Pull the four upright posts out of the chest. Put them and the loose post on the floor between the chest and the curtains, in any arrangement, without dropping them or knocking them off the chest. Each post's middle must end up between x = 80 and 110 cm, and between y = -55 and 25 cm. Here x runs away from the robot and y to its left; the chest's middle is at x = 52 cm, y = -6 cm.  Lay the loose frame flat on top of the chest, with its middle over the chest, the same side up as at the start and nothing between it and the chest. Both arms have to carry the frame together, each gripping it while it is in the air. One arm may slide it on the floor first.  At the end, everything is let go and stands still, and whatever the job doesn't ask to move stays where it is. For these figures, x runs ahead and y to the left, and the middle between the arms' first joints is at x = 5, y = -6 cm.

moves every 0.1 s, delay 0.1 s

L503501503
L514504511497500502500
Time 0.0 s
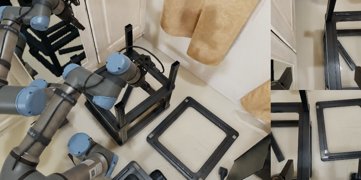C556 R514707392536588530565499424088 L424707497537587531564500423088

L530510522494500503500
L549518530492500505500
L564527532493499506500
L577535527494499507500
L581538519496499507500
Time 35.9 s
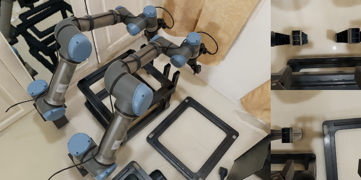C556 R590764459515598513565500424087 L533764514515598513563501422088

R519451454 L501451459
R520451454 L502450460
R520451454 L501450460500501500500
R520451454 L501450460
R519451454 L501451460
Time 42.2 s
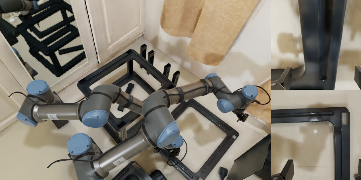C556 R653824389506600505569499428087 L540864375476594524429500430088

R510605455498499502500
R504600456499499502500
R500617447499499503500
R497573465
R498532484
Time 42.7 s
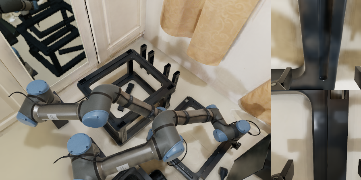C556 R653864372503600504570501429087 L540864375476594524429500430088

R500508495
hold
hold
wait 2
R500508499
R501524500
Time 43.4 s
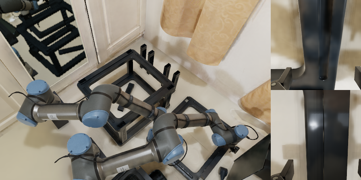C556 R654867371503600504570501429087 L540864375476594524429500430088

R501531501
R501521501
R500506501
hold
hold
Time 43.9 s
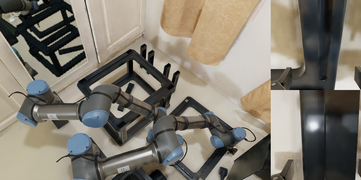C556 R654873371503600504570501429087 L540864375476594524429500430088

hold
L501508501
L501525501
L501531502
L501521502
L501506502
hold
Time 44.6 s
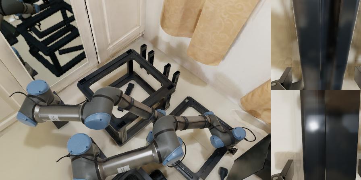C556 R654873372503600504570501429087 L540872375476594524429500430088

hold
hold
R500497500500499500460 L499498501500500501460
R500495500500499500460 L499495500500500501460
R500493500500499500460 L500493500500500500460
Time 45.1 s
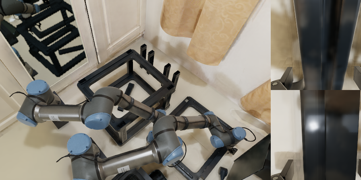C556 R654872372503600504571501429072 L540872376475594524429499430069

R500493499499500500460 L501492500500500499460
R500493499499500500460 L502491500500500499460
R500493499500500500460 L503490500500500499460
R500487499500500500460 L502484500500500500460
R500480500 L502477499
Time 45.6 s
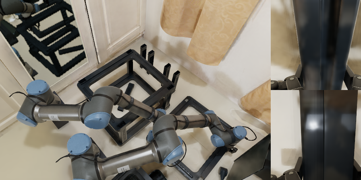C556 R654870372503600503571500429062 L539870376475594524429499430057

R495467496 L498464497
R490459493 L493456495
R479452485500501500490 L482448490500501499490
R472450479 L475446486
R467447475500502500490 L470444483500502499490
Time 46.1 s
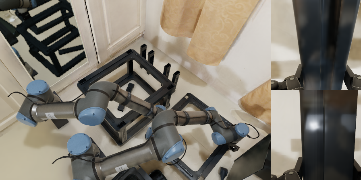C556 R646850367503600503570500428062 L532850372475594525428499430057

R467447476500502500490 L470444483
R466448475 L469445484500502499490
R466449476500502500490 L469445484
R467448475 L470444483500502499490
R467448476500502500490 L470444483
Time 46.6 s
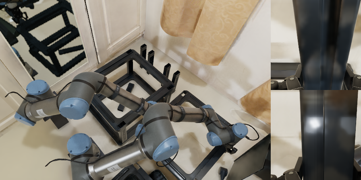C556 R633828358503600503568500427062 L519829366475593526427499432057

R466448475500502500490 L469445483500502499490
R465449476500502500490 L469445484500502499490
R465448475500502500490 L469445484500502499490
R466449476500502500490 L469445484499502499490
R468452478 L471448484
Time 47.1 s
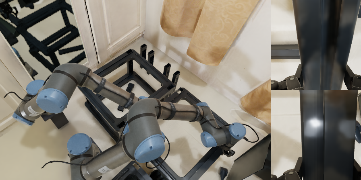C556 R618805347504600503566500425062 L504805359476593527425499434057

R469456479500502500490 L473452485499502499490
R475465483 L478462488
R480472486 L483469491
R489486493 L492482495
R494494496 L497490497
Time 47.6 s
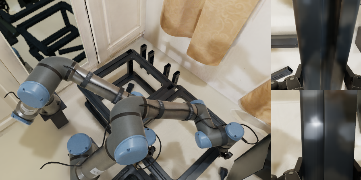C556 R608789340504600503564500423062 L494790354477594526423499436057

R498501499 L501497499
R498501499 L501497499
R499501499 L501497500
R499501499 L501497500
R499501499 L501497499
R499501499 L501497499
R499501499 L501498499
L501498500
R480489505 L482486507
R460477511500501501490 L463474514
R460478514 L463475516500501499490
R476488511 L478485512
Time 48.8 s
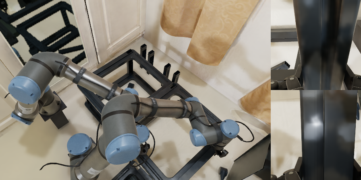C556 R597783344504600503564500423062 L484783358477594526423499436057

R487497510 L489495510
R486496510 L489494510
R486496510 L489494510
R487496510 L489494510
R486496511 L489495510
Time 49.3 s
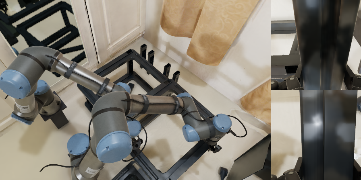C556 R592782347504600503564500423062 L479782362477594527423499436057

R487496511 L489495511
R490498507 L492496507
R492500508 L494497508
R492501510 L494499510
R489501514 L492499514
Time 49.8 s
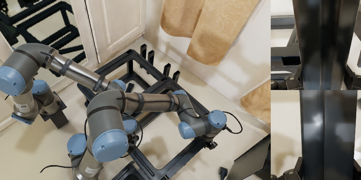C556 R588781352503600503564500423062 L474781366477594526423499436057

R489501514 L491499514
R489501514 L491499513
R490501513 L492500513
R490501513 L492500513
R489501514 L492499513
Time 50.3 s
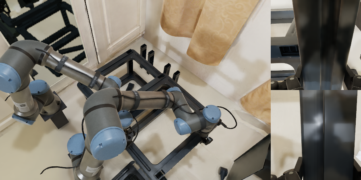C556 R583781358503600503564500423062 L470781373478594526423499436057

R492501510 L494499509
R492501510 L495499509
R492501511 L494500510
R490502514 L492500514
R490502514 L492500514
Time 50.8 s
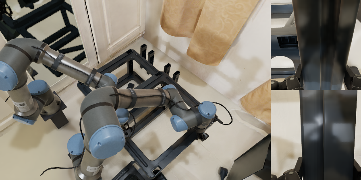C556 R579782363503600503564500423062 L466782378477594526423499436057

R490502514 L492500514
R490501514 L492500514
R490501514 L492500513
R490502514 L492500513
R493502510 L495500509
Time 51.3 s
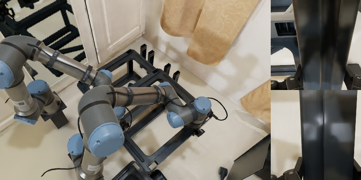C556 R576782369503600503564500423062 L462782383477594526423499436057

R493501510 L495500510
R492501511 L494500510
R490502515 L492500514
R490502514 L492500513
R490502514 L492500514
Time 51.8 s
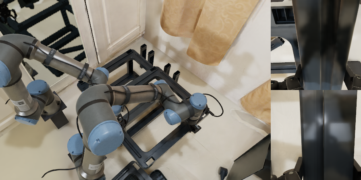C556 R572783375503600503564500423062 L458783389477594526423499436057

R490501514 L492500513
R490502514 L492501513
R490501514 L492501513
R493501510 L495500509
R493501510 L495500510
